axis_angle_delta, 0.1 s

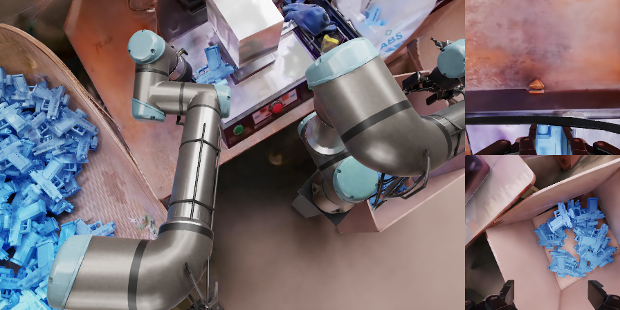R 14 -644 594, 8 24 -97, -81 -56 -21, 87. L 519 -225 604, -9 -28 -96, 95 -30 0, 31. Camera 134 23 1587, 16 -17 -97, -73 -68 0

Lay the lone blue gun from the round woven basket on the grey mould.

right position: 0.0 0.0 0.0; rotation: 0.58 0.81 0.08 0.1; gripper: 8.7
left position: -0.7 -2.2 0.0; rotation: 0.91 -0.11 -0.40 0.1; gripper: 0.0
